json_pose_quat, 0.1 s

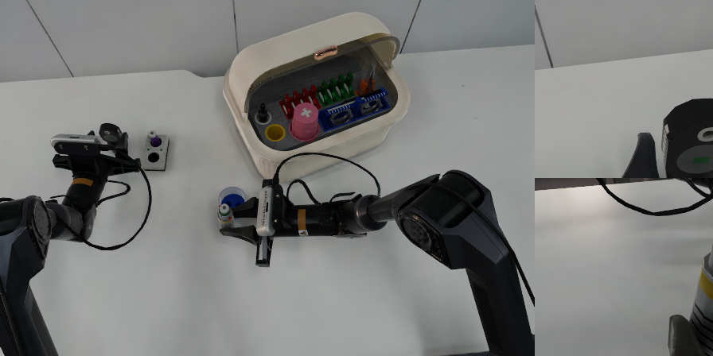R 318 82 81, 17 95 -27, 98 -18 -1, 29. L 532 317 75, 95 -15 -29, -16 -99 -1, 61. Camera 9 43 896, 43 -5 -90, -11 -99 0
{"right": {"position": [0.318, 0.082, 0.081], "rotation": [0.390, -0.613, -0.508, -0.463], "gripper": 0.029}, "left": {"position": [0.532, 0.317, 0.075], "rotation": [0.042, 0.800, -0.069, 0.594], "gripper": 0.061}}

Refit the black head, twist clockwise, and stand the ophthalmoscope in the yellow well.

{"right": {"position": [0.318, 0.082, 0.080], "gripper": 0.019}, "left": {"position": [0.540, 0.315, 0.068], "rotation": [0.038, 0.808, -0.060, 0.585], "gripper": 0.062}}
